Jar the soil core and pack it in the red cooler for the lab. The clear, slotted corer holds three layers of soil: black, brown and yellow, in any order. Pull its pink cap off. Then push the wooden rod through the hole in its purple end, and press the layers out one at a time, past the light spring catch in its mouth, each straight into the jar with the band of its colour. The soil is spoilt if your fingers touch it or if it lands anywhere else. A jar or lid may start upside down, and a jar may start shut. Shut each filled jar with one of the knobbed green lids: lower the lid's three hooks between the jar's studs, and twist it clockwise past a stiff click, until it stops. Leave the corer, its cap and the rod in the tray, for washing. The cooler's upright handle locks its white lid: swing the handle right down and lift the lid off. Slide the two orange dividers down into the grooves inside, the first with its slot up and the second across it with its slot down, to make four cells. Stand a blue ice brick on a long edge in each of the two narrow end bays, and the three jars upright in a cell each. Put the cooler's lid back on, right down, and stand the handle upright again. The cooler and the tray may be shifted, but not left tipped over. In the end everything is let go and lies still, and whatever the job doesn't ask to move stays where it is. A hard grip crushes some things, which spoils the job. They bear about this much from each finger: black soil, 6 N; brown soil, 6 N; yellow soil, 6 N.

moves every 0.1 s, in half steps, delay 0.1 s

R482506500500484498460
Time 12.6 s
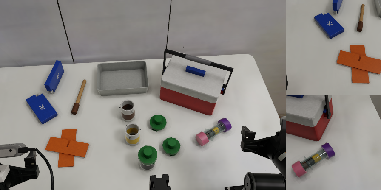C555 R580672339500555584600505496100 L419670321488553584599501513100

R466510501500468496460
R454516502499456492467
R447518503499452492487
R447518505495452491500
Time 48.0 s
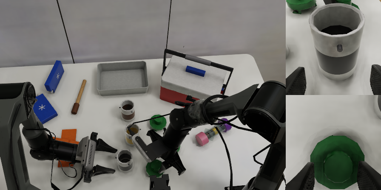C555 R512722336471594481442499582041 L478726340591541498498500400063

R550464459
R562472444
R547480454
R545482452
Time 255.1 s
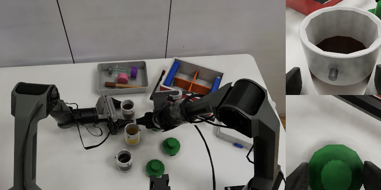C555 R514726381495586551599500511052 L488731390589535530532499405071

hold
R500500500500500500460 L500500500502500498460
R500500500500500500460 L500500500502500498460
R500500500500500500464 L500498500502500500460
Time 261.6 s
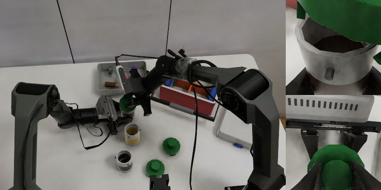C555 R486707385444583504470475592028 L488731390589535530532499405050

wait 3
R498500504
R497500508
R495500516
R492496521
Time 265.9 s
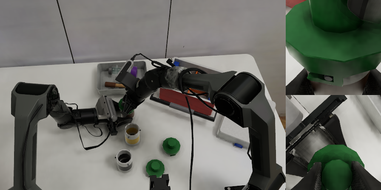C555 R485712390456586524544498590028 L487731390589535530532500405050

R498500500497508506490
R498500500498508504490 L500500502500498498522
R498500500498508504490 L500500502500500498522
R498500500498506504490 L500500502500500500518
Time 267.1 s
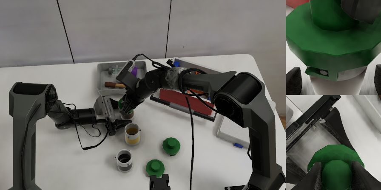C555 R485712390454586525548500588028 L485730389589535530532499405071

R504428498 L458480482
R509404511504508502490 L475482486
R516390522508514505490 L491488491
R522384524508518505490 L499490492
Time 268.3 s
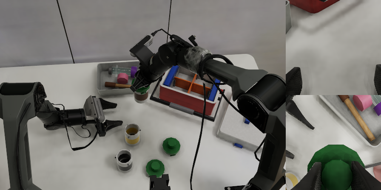C555 R499688395462587530563501578028 L478727387589534530532500405071

R561468538506516503490
R559470536506514503490
R565472536508516503490
R578472544508518501490
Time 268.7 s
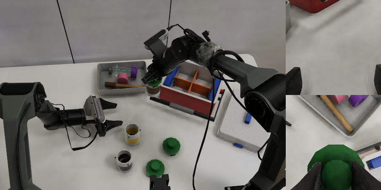C555 R511687401466588534571500571028 L478727387589534530532500405071

R559470536508514503490
R559470538508514503490
R561470538508514503490
R565470538508516503490
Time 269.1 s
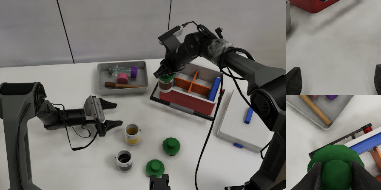C555 R521687407470588537577500564028 L478727387589534530532500405071

R559470536508514503490
R536470523508510503490
R526480519508506503490
R521488516506506503490
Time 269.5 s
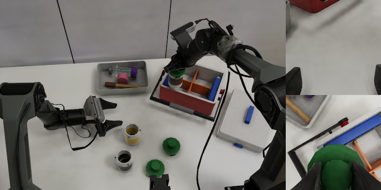C555 R529687410472588539580499560028 L478727387589534530532500405071

R522490518508506503490
R518488522510506505490
R516488522510504505490
R512486519510504503490
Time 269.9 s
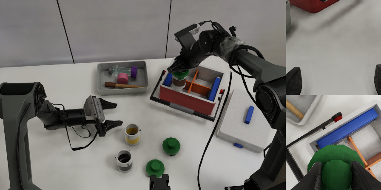C555 R532689411473588539582500558028 L478727387589534530532500405071

R512488519508504503490
R512490519508504503490
R512490519508504503490
R508488517508502503490
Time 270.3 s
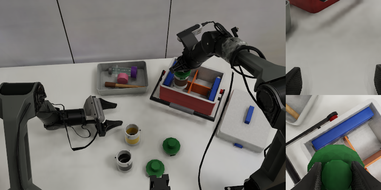C555 R534690412473588540582499557028 L478727387589534530532500405071

R504484516508502503490
R501484514508502503490
R501482514506502503490
R501482514506502503490
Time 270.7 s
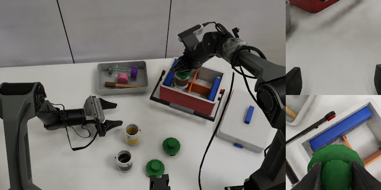C555 R534691412473588540582499557028 L478727387589534530532500405071

R501482514506502503490
R501484514506502503490
R499486510
R499490508
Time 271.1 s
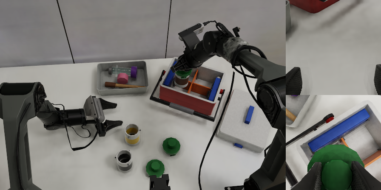C555 R535690413473587541583499556028 L478727387589534530532500405071

R500494504
R500496502
hold
hold
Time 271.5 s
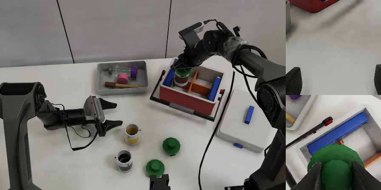C555 R534689414473586542583499556028 L478727387589534530532500405071

hold
R500528500
R500556502
R502576500
R504582498
R504572496
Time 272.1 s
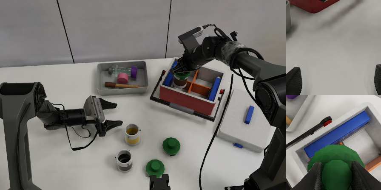C555 R534696415472586543583499556028 L478727387589534530532500405071

R502546496
R502536496500500500490
R502534496
R502536496
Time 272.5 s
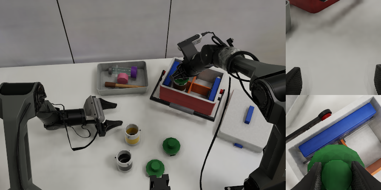C555 R534703415472585544583499555028 L478727387589534530532500405071

R503536494
R503534494
R503532494
R503532492
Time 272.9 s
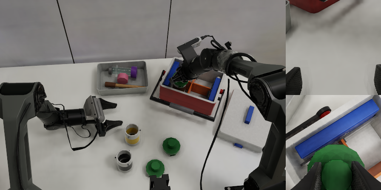C555 R534706415471585544583499555028 L478727387589534530532500405071

R503530492
R503524492
R503518492
R503516492
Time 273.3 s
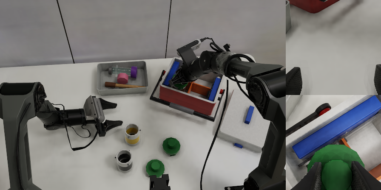C555 R534709415471585544583499555028 L478727387589534530532500405071

R503514492
R503512492
R503508494
R500504498
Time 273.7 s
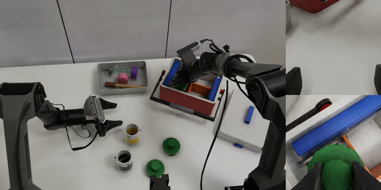C555 R535710415472586543583499556028 L478727387589534530532500405071

hold
hold
R500502498498500500514
R500502498498500500514
R500502498498500500511
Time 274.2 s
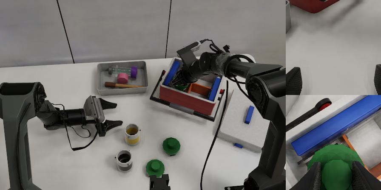C555 R535710415472585544583499556034 L478727387589534530532500405071

hold
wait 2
R505480488 L493492471498508502500
R508458479 L483486442498514504500
R513440471 L477480420499520506500
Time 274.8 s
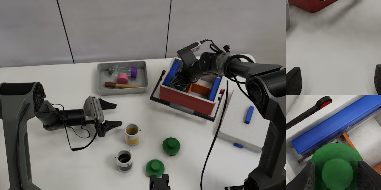C555 R535709413472586542583500555040 L477726383590535527529499404071

R510448477 L484484438500518504500
R507464469502490498500 L486482438502518504500
R502478460500480496500 L484482432500520504500
R499480452499472494500 L482478418499522506500
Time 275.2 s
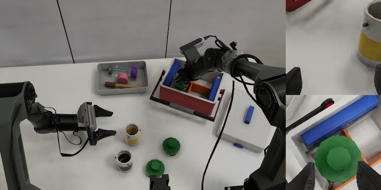C555 R536702410471586542582499557040 L474724374591537519521500402071

R497482464498478496500 L486484436500518504500
R494484457500476496500 L521502466500518504500
R493486451500472496500 L553518491499522506500
R493486447498470496500 L568526502499524506500
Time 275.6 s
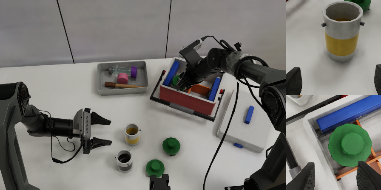C555 R536700404468587537574498568040 L474722364592539509510500400071

R490486437499462494500 L548524505499514506500
R487486426499456494500 L522518504497506506500
R484492418499452494500 L506512505
R482498416499450494500 L501510506
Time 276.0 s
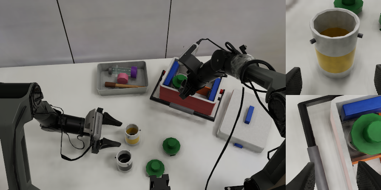C555 R535699393464589528556497583040 L481724364591541501501500400071

R482506416497450492500 L500508504
R482512416497450492500 L502508504
R484518416497450494500 L502508502
R486524418499448494500 L502506502
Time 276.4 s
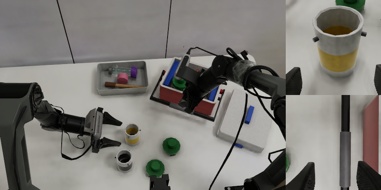C555 R533701381462591516532497595040 L481725365591542501501500400071

R485530420499448494500 L500502500
R485534424499448494500
R486532430499452494500
R488528439496458496500
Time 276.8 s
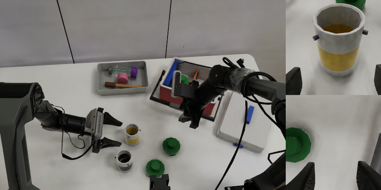C555 R531706370462592505505496600040 L481725365591542501501499400071

R489526445496466496500
R492518461496478498500
R493518465496480498500
R495518467496482498500
